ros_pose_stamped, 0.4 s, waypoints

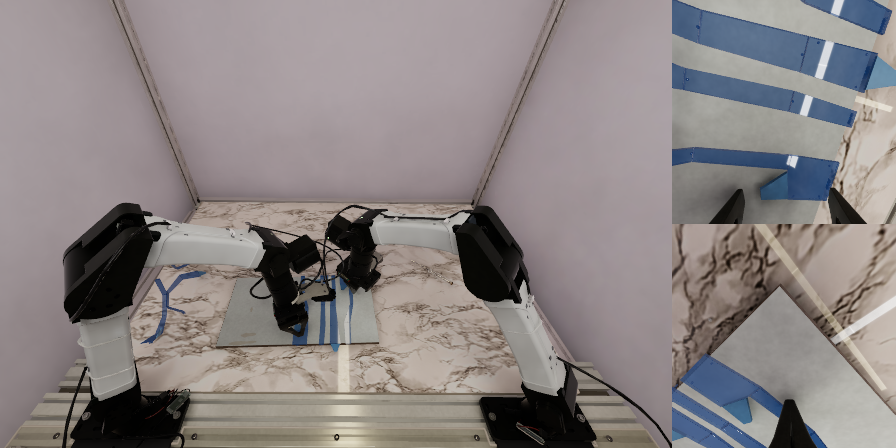R 297 -55 25, 4 5 -100, -65 -76 -7, 0. L 188 93 34, -15 -22 -96, -93 -28 21, 56. Camera -160 7 647, 77 -1 -64, 0 -100 2
right_pose: {position: {x: 0.2966, y: -0.0552, z: 0.0250}, orientation: {x: -0.937, y: 0.348, z: -0.011, w: 0.031}}
right_gripper: {position: 0.0000}
left_pose: {position: {x: 0.1879, y: 0.0931, z: 0.0343}, orientation: {x: 0.802, y: -0.583, z: 0.002, w: 0.134}}
left_gripper: {position: 0.0561}

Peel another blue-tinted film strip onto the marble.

right_pose: {position: {x: 0.2912, y: -0.0606, z: -0.0040}, orientation: {x: -0.938, y: 0.348, z: -0.002, w: 0.008}}
left_pose: {position: {x: 0.1869, y: 0.0946, z: 0.0298}, orientation: {x: 0.803, y: -0.582, z: 0.001, w: 0.132}}
left_gripper: {position: 0.0566}
